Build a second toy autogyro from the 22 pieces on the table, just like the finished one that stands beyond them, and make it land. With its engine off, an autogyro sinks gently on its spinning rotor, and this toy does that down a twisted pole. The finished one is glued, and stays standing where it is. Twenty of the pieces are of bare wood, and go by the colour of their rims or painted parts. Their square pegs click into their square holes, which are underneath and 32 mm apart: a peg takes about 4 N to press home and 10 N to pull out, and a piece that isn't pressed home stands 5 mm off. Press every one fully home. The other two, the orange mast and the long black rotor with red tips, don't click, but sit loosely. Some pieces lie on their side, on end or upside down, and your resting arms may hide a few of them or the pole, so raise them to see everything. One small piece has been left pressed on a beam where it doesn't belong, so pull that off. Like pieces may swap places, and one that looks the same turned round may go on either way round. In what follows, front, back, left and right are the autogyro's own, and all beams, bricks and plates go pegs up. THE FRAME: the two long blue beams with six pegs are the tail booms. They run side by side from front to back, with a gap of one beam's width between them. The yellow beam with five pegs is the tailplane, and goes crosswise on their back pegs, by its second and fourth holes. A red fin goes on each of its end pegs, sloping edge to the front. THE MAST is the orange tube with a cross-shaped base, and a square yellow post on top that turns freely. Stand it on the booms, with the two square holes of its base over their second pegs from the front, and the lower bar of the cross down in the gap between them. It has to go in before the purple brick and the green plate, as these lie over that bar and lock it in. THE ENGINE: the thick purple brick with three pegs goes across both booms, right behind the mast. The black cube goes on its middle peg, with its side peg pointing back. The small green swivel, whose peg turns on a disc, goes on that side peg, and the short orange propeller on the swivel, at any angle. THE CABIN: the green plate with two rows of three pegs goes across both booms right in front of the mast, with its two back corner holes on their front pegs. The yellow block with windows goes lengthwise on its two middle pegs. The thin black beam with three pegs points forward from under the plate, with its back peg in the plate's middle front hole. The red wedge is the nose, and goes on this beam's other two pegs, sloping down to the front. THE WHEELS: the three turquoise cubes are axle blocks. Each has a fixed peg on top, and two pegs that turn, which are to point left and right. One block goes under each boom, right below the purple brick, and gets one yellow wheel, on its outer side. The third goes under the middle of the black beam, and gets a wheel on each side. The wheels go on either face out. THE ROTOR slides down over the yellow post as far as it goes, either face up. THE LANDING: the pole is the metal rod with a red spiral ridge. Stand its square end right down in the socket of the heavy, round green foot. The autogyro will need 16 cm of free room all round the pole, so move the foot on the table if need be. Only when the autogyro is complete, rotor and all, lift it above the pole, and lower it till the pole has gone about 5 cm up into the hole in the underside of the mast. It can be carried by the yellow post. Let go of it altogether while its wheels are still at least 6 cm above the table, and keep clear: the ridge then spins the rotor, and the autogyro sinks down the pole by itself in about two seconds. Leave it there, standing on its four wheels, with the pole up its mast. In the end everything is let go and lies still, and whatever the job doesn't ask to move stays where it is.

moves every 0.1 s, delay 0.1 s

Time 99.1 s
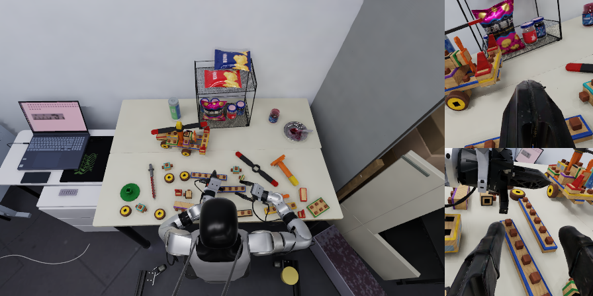C558 R522758356409516537534479592044e580736297 L496756377517505598594528483000e448757308

L500500500500500500500
L500500500500500500500
hold
L500497497
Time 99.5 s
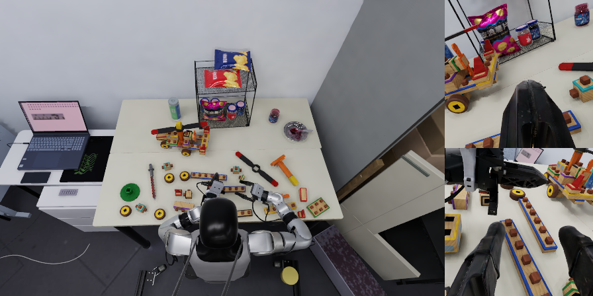C558 R522758356409516537534479592044e580736297 L498755374519505598593531481000e448757308

L499499499
L499499499
hold
L481486499
L463473499
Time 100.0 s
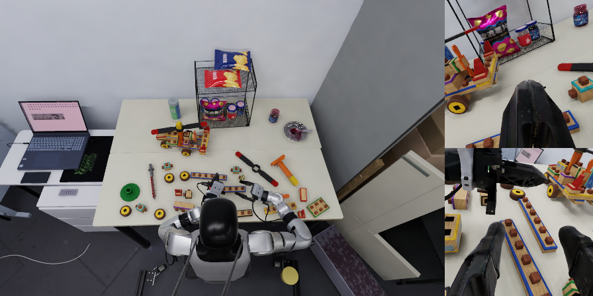C558 R522758356409516537534479592044e580736297 L497754373519505598593531481000e447756308

L457473498
L461480497
L464485498
L462487499500500498540
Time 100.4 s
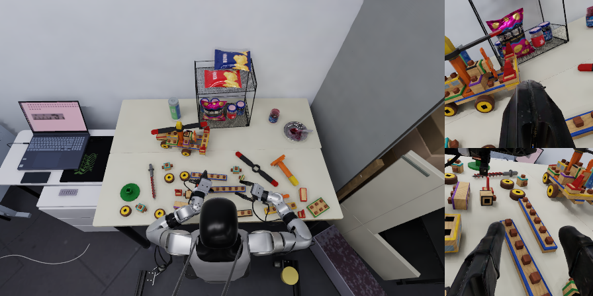C558 R522758356409516537534479592044e580736297 L483747373518505598593533481000e436750304

L461489500501500498540
L460491500501500498540
L460494501501500498521
L458498502501499498507
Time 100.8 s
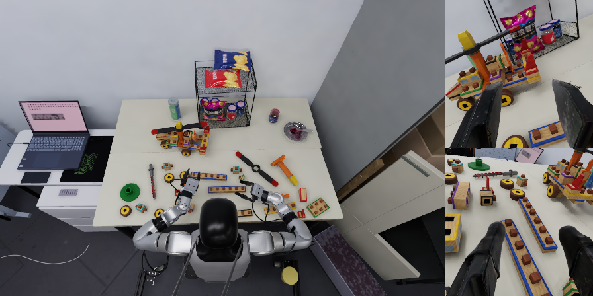C558 R522758356409516537534479592044e580736297 L470745372519506598593532480045e427743296

L459500502
L470498502
L475500503
L478503502
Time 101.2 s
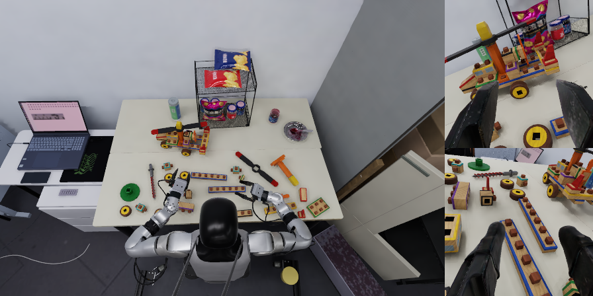C558 R522758356409516537534479592044e580736297 L459746372519505598593531481049e423738288

L477507502e500502489
L480505501e501502491
L482503501
L484503501
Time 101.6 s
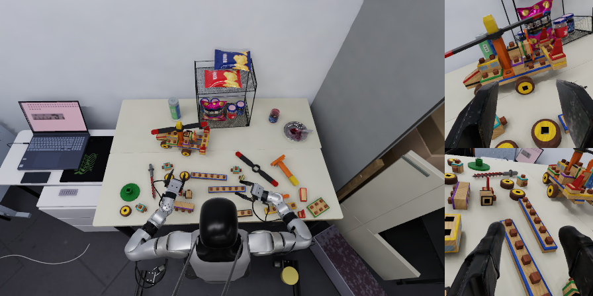C558 R522758356409516537534479592044e580736297 L453748372519505598594530481049e423738286

L486503501
L486503501
L486504500
L487504500
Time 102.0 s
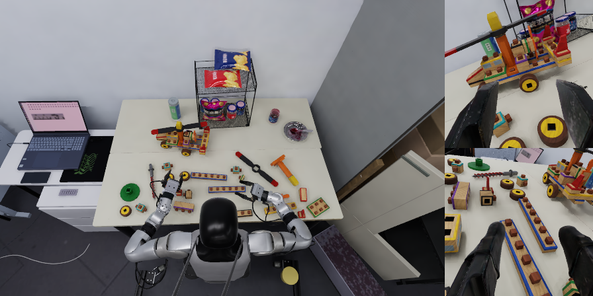C558 R522758356409516537534479592044e580736297 L450749372519504598593530480049e423738285

L489502500
L492500500
L493500500
L493500500
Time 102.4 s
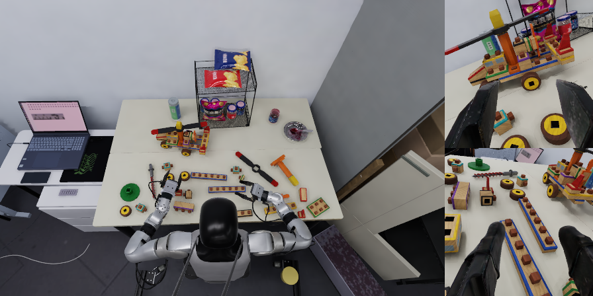C558 R522758356409516537534479592044e580736297 L449750372519504598593530481049e423739284

L494500500
L495500500
L497500500
L498500500
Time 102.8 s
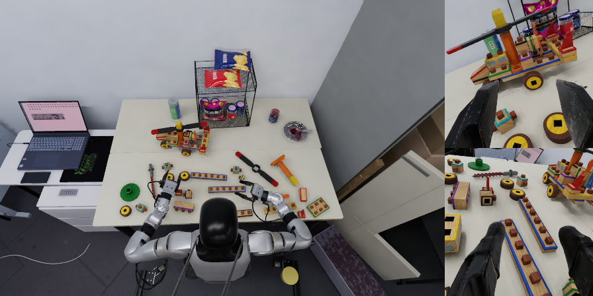C558 R522758356409516537534479592044e580736298 L448750372518504598593531482049e423738284

hold
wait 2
R499508504497496493500
R498515507493493487500
R499522510490491482500
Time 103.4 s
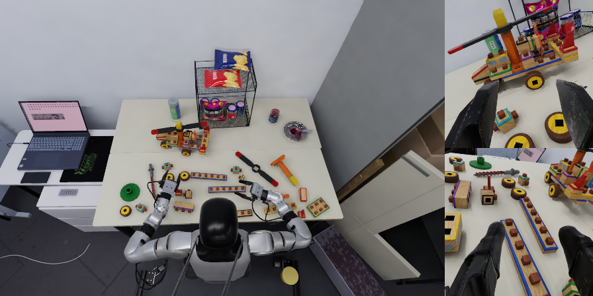C558 R522758357408520534530479593044e580735299 L448750372518504598593531482049e423738284

R501526509488491480500
R502527509488491480500
R502528508488491480500
R502526508489492481500
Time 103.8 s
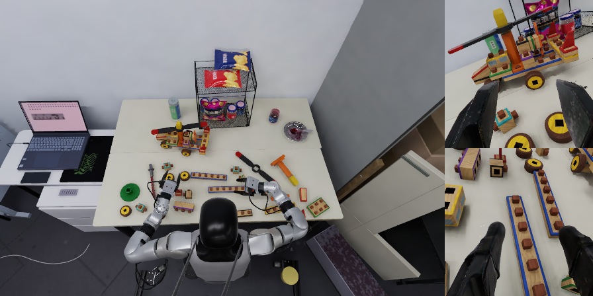C558 R520764360412543519514484598044e577734309 L448750372518504598593531482049e423738284

R503523507491493483500
R504519506492494486500
R505513504495497491500
R504509504496498493500
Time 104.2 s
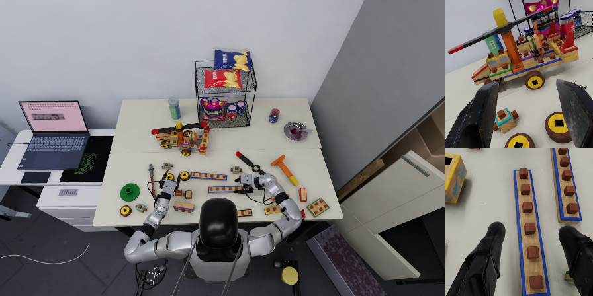C558 R520771363420559507503492600044e572733316 L448750372518504598593531482049e423738284

R503508503497498493500
R501507505497497493500
R502508505497497492500
R502508505496497492500
